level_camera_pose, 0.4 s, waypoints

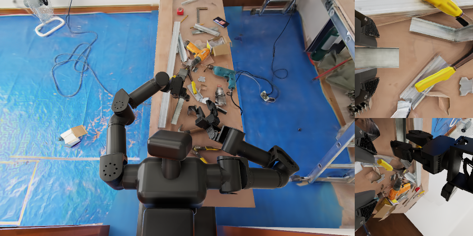R 128 1011 610, -23 23 95, 69 -65 32, 46. L 3 1106 718, 10 95 30, 96 -2 -29, 36. Camera 1182, -2 89 46, 100 2 0
R532753403477523595569435532046 L501777430510595530596498471036

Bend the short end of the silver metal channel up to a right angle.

R523756396458510590539412528046 L500767429518591537596493473000
